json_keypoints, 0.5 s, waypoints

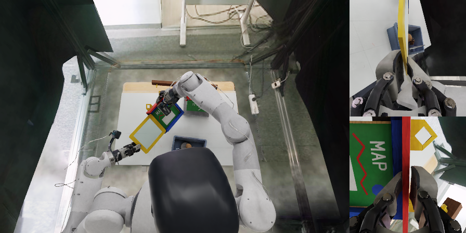R 538 113 239, -4 70 -72, 53 62 57, 9. L 302 213 198, 50 -80 -34, -29 -53 80, 3. Camera 29 17 1239, 39 1 -92, 0 -100 -1
{"right": {"points": [543.2, 29.7, 324.6, 530.2, 104.2, 230.3, 545.5, 122.2, 246.8]}, "left": {"points": [243.0, 308.6, 238.9, 299.1, 206.8, 206.8, 305.8, 219.0, 188.3]}}

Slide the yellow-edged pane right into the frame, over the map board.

{"right": {"points": [543.4, 29.4, 324.3, 532.7, 106.6, 232.5, 543.3, 119.1, 244.0]}, "left": {"points": [254.2, 304.1, 232.2, 310.8, 203.2, 198.7, 316.6, 213.8, 182.7]}}
